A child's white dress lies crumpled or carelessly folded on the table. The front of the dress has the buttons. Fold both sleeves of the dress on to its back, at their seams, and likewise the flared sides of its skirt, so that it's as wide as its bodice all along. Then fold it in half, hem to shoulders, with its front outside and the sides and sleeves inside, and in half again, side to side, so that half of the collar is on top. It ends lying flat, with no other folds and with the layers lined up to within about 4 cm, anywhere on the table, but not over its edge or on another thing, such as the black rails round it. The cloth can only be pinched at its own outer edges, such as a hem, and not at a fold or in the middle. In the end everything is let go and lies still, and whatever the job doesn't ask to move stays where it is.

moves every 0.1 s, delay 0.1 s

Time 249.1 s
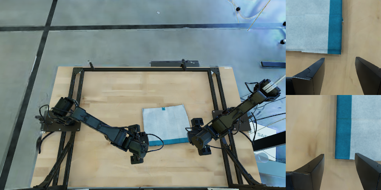C566 R572745295476597499489499599038 L501741288546588509510505401037

L472493510501500488500
L471494511501500487500
L470497512501500488500
L472498513500500489500
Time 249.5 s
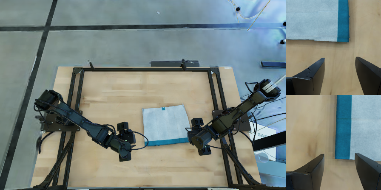C566 R572745295476597499489499599038 L489738292561579511510505401037

L474499513499499490500
L477501512500499491500
L481502510500499493500
L486502508499500494500
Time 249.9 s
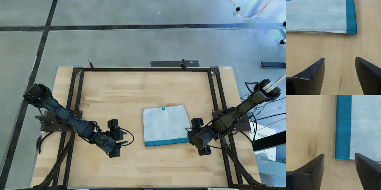C566 R572745295476597499489499599038 L479738297571570511512504401037

L492500505499500496500
L497500502
hold
hold
